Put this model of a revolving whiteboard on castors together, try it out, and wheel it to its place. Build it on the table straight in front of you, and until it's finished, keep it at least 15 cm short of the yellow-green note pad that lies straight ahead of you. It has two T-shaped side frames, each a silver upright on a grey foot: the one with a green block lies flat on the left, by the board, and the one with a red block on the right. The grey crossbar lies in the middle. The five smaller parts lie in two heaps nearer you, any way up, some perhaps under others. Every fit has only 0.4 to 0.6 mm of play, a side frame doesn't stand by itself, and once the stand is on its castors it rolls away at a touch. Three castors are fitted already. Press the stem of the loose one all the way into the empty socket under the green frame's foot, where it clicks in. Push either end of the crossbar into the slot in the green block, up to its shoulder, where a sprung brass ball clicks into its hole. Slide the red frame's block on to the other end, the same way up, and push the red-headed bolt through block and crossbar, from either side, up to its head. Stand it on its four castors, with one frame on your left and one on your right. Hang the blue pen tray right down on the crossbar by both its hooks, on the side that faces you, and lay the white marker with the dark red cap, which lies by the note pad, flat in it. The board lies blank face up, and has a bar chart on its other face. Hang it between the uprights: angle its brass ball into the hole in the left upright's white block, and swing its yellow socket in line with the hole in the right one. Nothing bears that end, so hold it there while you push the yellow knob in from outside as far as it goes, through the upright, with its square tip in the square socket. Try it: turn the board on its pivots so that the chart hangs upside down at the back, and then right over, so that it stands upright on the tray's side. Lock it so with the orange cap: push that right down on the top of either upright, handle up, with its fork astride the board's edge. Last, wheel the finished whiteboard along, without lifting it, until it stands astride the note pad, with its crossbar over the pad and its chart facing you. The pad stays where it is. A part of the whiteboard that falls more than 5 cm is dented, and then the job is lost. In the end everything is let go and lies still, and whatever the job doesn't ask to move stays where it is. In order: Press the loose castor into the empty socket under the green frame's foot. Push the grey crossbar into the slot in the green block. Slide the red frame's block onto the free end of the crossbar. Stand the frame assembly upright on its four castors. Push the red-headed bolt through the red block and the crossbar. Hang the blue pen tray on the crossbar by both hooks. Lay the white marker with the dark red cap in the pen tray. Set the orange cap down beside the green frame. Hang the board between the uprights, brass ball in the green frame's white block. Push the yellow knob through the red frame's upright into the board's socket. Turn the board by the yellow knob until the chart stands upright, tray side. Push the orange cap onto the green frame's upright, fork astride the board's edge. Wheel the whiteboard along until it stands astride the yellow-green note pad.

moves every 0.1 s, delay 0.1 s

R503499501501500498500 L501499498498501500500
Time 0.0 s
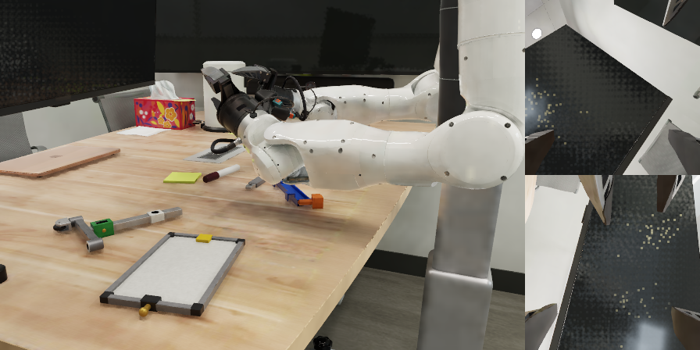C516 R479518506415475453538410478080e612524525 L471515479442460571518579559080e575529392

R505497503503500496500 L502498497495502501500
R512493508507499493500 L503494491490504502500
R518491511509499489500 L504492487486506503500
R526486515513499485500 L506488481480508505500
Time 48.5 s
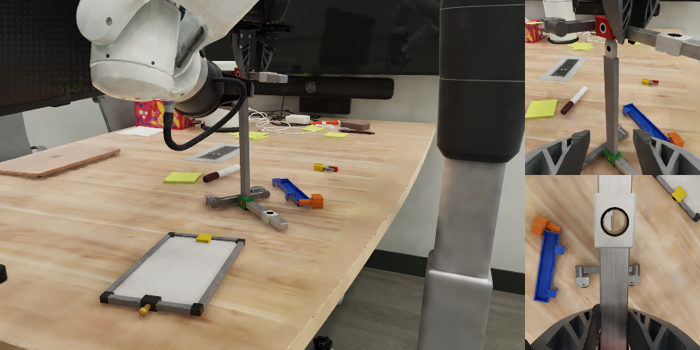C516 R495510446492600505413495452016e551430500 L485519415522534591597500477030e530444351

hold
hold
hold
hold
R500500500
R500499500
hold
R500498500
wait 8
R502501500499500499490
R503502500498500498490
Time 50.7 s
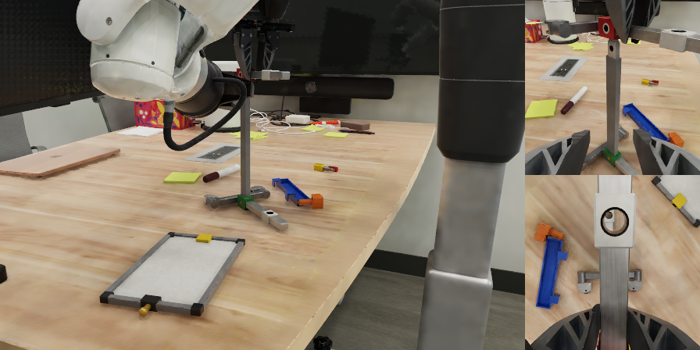C516 R496510446494600501412495453016e551430502 L485519415522534591597500477030e530444351

R503509500
R500500500500500500490
hold
hold
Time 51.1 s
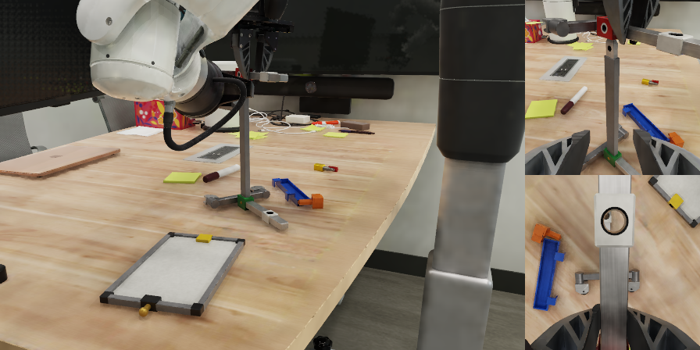C516 R495511446494600500412495453016e551430503 L485519415522534591597500477030e530444351

hold
hold
R500500500
R500499500
R500498500
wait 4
R501500500499500499490
R502501500498500497490
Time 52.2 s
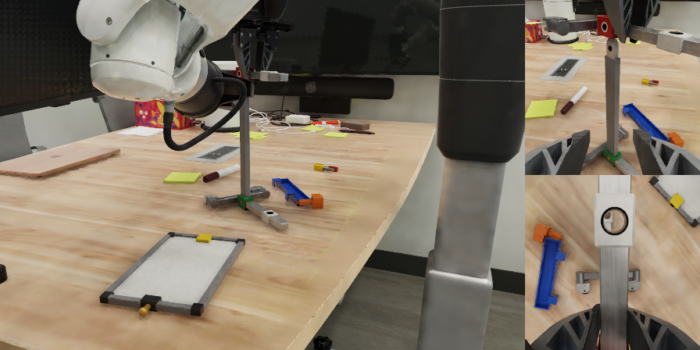C516 R496510446494600500412495452016e551430503 L485519415522534591597500477030e530444351

R502503501497500497490
R501505501
R501508501
R502510500
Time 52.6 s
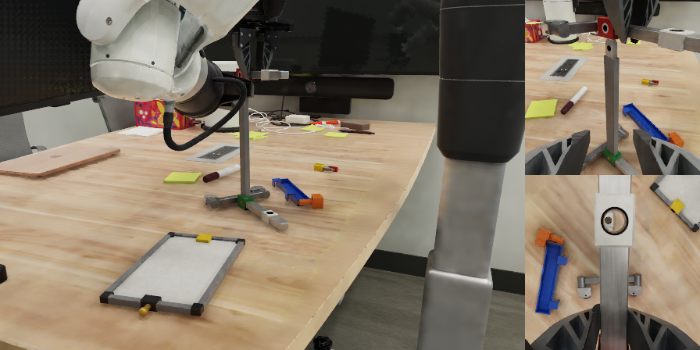C516 R495510446496600497412495453016e551431504 L485519415522534591597500477030e530444351

R500500500500500500490
R500500500
hold
hold
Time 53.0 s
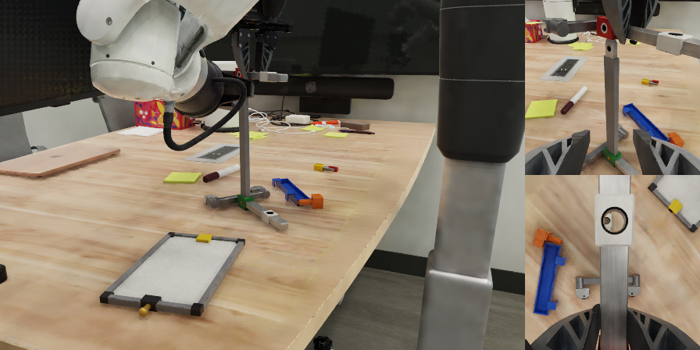C516 R495511446496600497412495453016e551431504 L485519415522534591597500477030e530444351

hold
hold
hold
R500500500
R500499500
hold
R500498501
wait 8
R502500500499500499490
R503501500497499498490
R502504501497499498490
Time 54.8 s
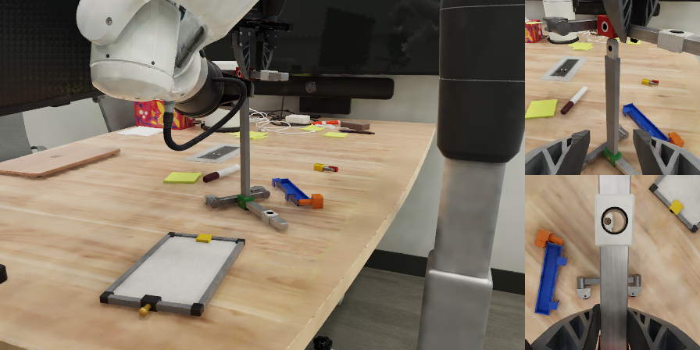C516 R496510446497600496412495452016e551431505 L485519415522534591597500477030e530444351

R502506501
R501508500
R502510499
R500500500500500500490
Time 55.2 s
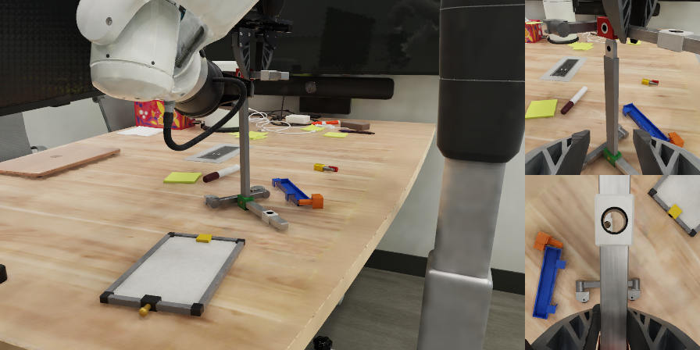C516 R495511446497600494412494452016e551432506 L485519415522534591597500477030e530444351

R500500500
hold
hold
hold
hold
R500500500
hold
R500499500
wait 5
R501500500499500499490
R502501499498500498490
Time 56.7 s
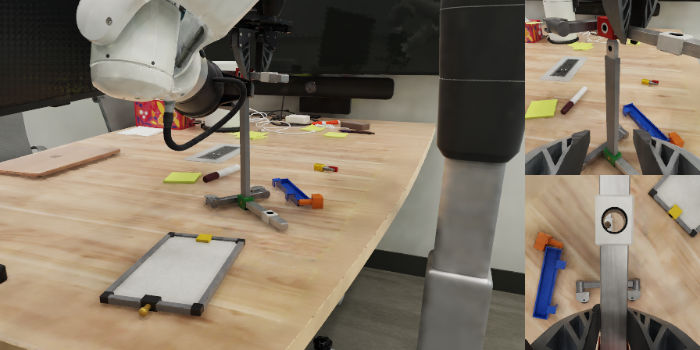C516 R496511446498600494413495452016e551432506 L485519415522534591597500477030e530444351

R502503499497500497490
R502505500497500497490
R502508500
R500500500500500500490
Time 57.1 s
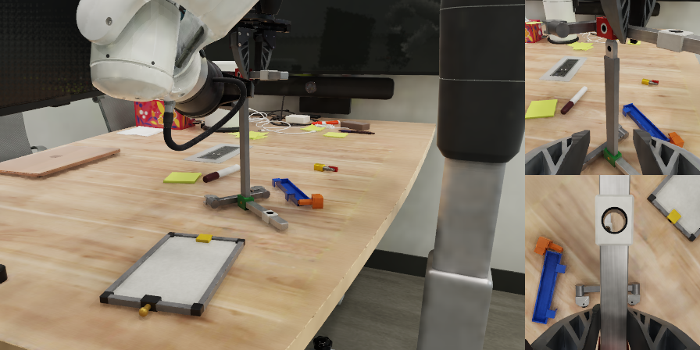C516 R495511446499600490412495452016e551433506 L485519415522534591597500477030e530444351

R500500500
hold
hold
hold
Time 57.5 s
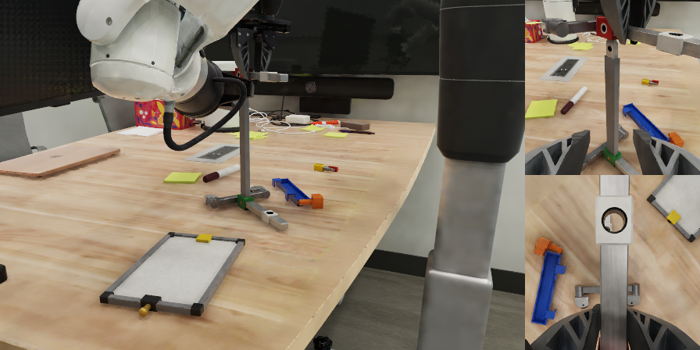C516 R495511446499600491412495452016e550433506 L485519415522534591597500477030e530444351

hold
hold
R500499500
hold
R500498500
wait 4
R501500500498500499490
R503501501497500498490
R503503501498500497490
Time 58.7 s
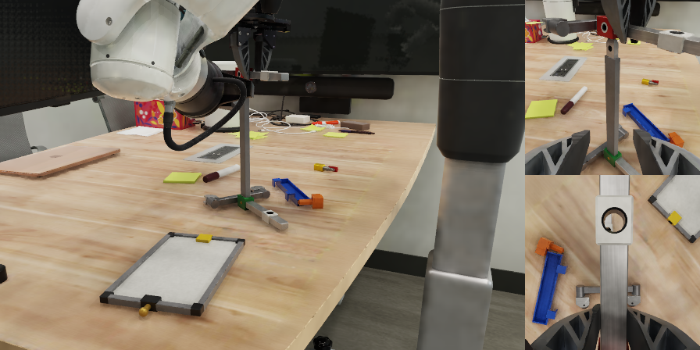C516 R496511446501599490412495452016e550433507 L485519415522534591597500477030e530444351

R503505500498500498490
R502508499
R502511500
R500500500500500500490
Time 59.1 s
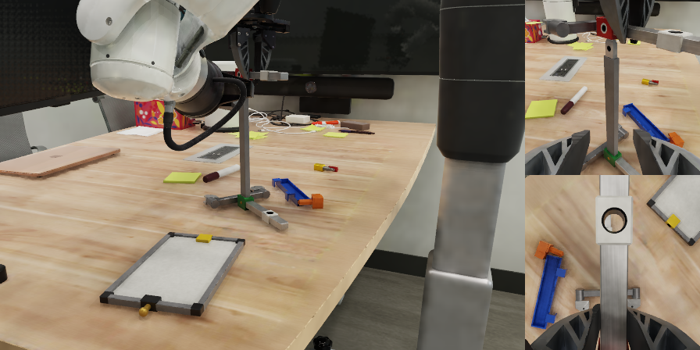C516 R495511446501599487412494452016e550434508 L485519415522534591597500477030e530444351

R500500500
hold
hold
hold
hold
hold
R500500500
R500499500
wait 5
R501499500499500499490
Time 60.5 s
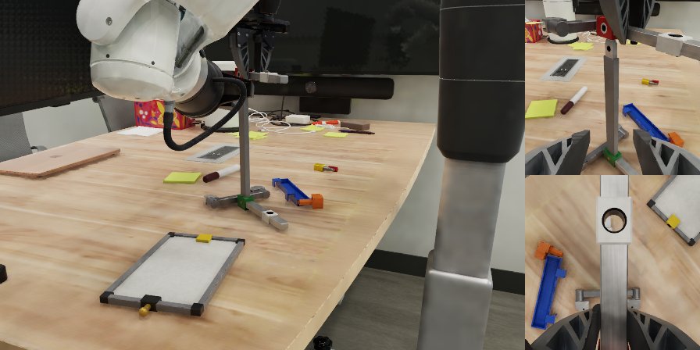C516 R495511446501599488412495452016e550434508 L485519415522534591597500477030e530444351

R501500500498500498490
R501501500497500497490
R502502501496500496490
R502505501497500497490
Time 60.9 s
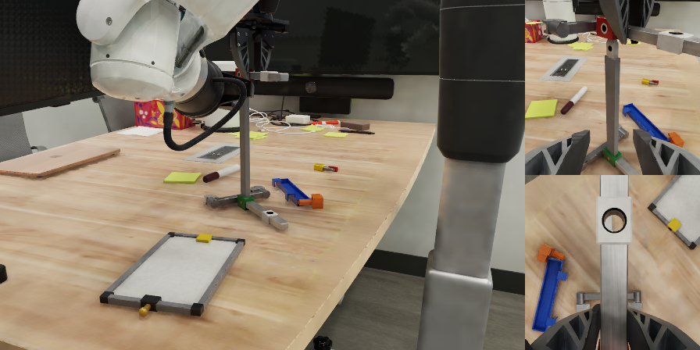C516 R496511446504599484412496452016e550435508 L485519415522534591597500477030e530444351

R502508500e500499498
R500500500500500500490
R500500500500500500490
R501501498
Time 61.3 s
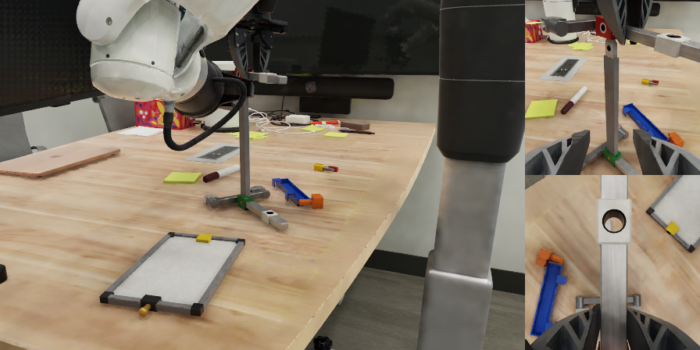C516 R495511446504598483412496453016e550434508 L485519415522534591597500477030e530444351

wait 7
R500500500
R500499500
R501499500
R500499501
hold
hold
hold
R502500500499499499490
R504501500497498498490
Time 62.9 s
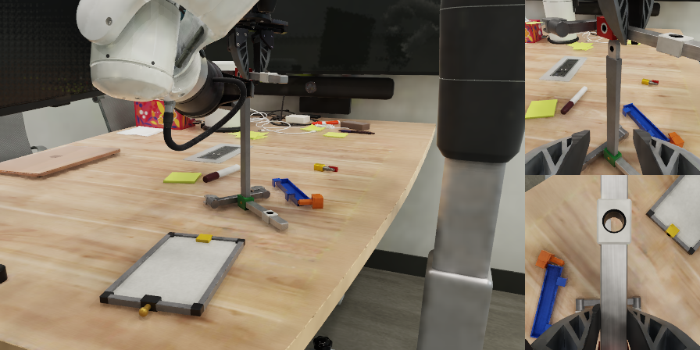C516 R496511445505598482412496452016e550435509 L485519415522534591597500477030e530444351

R505502501497498498490
R505504502497498498490
R504507501
R503510500
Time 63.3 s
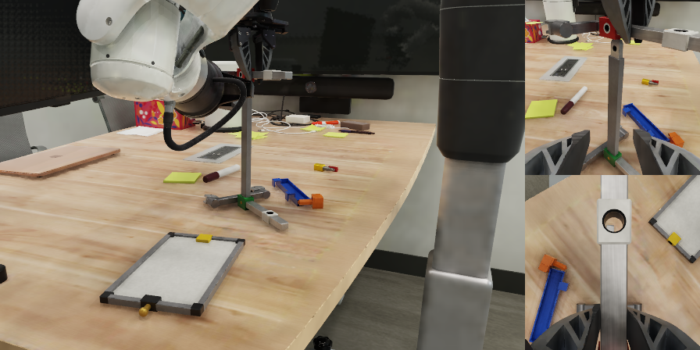C516 R496511446507597477413495450016e551435511 L485519415522534591597500477030e530444351

R500500500500500500490
R500500500
hold
hold
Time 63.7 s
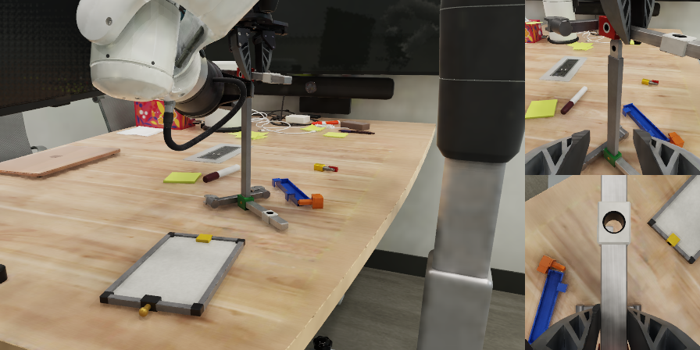C516 R497511445507597477414495450016e551436511 L485519415522534591597500477030e530444351

hold
hold
R500500500
R500499500
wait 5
R501500501499500500490
R503500501498500499490
R504501501496500498490
R505503501496499498490
R503506501
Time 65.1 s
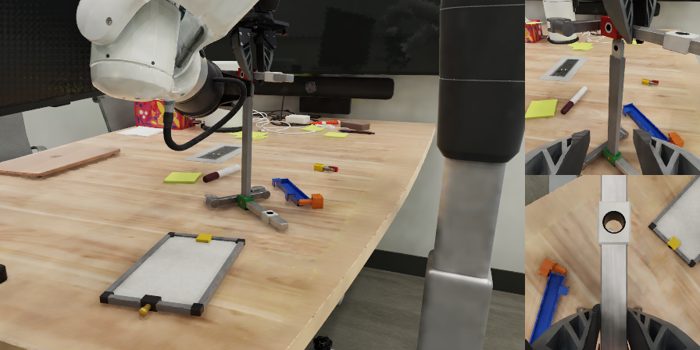C516 R497511446508596474414494450016e551436513 L485519415522534591597500477030e530444351

R503509500
R500500500500500500490
R500500500
hold
